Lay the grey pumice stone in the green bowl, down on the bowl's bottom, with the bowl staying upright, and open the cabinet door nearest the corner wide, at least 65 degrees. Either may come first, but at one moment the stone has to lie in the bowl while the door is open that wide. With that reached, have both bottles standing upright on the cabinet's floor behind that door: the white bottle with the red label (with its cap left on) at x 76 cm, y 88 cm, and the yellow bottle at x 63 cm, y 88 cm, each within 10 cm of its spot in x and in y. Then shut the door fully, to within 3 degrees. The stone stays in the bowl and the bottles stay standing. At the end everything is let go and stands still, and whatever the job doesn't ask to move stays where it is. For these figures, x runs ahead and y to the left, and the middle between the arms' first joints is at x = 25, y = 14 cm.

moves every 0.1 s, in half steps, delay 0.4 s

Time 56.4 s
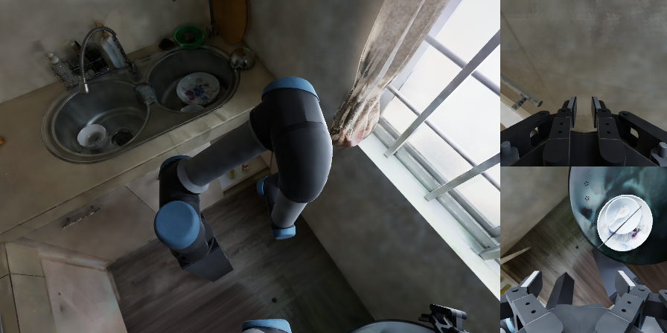C564 R585653229500600501482501402085 L571745373547573549572500430020

L442500490492488506500
L430498491491484508500
L401498494483474514500
L385498500478468516500
L369498510474460517500
L369498516475460513500
L372498529478458510500
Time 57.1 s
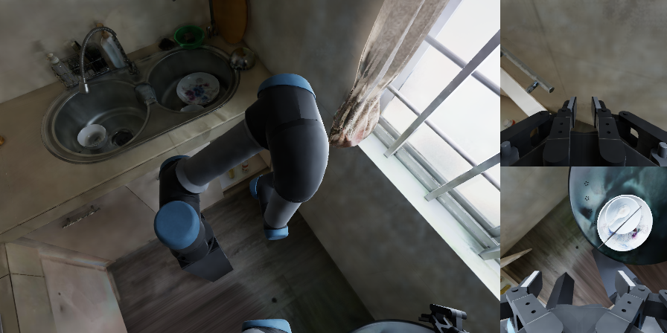C564 R585653229500600501482501402085 L559746371539578549578500438020

L374498536481458507500
L375498545486458504500
L374498547491458501500
L378498554498458499500
L380500557502456501500
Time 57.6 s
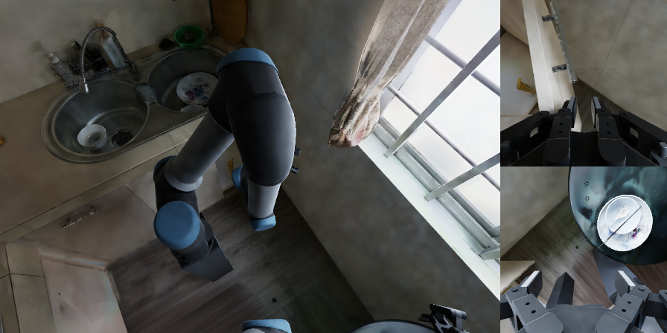C564 R585653229500600501482501402085 L530746376515590541594500465020

L384498564510456501500
L384500569515456500500
L396500572518460502500
L407500571518462502500
L430498562518470503500
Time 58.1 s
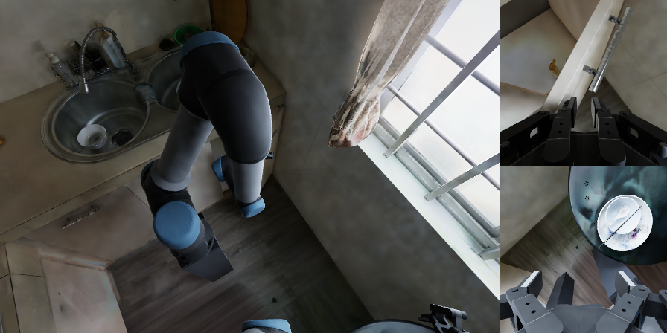C564 R585653229500600501482501402085 L503746388500591542600500498020

L444500554516474503500
L460500542513482504500
L466500535511484504500
L477498528510488503500
L480498525508488502500
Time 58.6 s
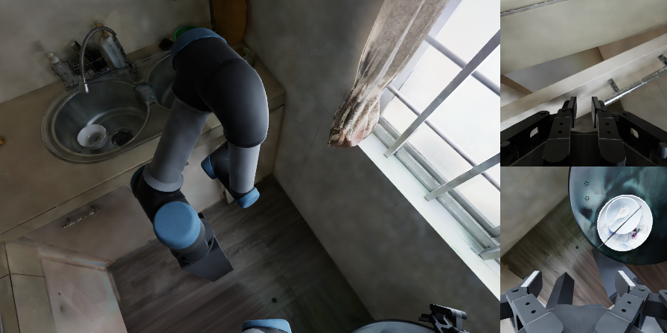C564 R585653229500600501482501402085 L483746403486584552597500525020

L489498515504494501500
L494498506
hold
hold
hold
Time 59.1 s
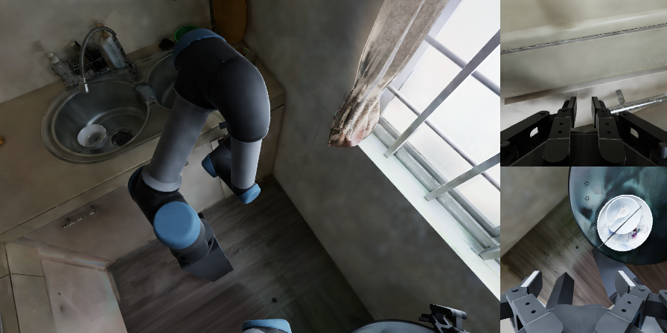C564 R585653229500600501482501402085 L478746409479580556594500535020

L509490492500500500509
L518482483500500500509
L540462460501500498532
L553448445503500499524
L564438434503500499540
L563438434500500500532
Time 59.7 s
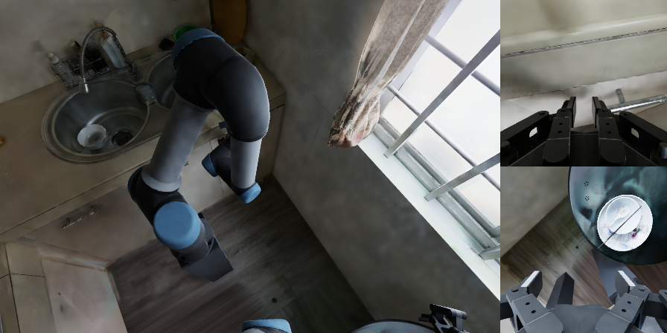C564 R585653229500600501482501402085 L480744407479581555594501534030

L550450448500500500530
L536464465500500500518
L515484484500500500509
L509492492
hold
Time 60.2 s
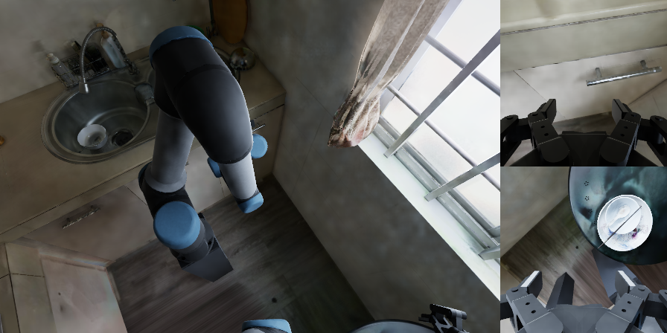C564 R585653229500600501482501402085 L492733394479580556594500535081

hold
hold
hold
hold
hold
